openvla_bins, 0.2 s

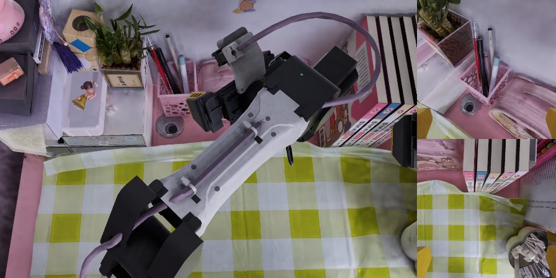R 297 -1 553, -4 -5 100, 100 -1 4, 94. L 18 -91 705, -58 -37 73, 77 -55 33, 93. Camera 813, 0 -39 -92

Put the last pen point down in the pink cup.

128 128 128 128 128 128 255 129 129 128 127 127 128 255
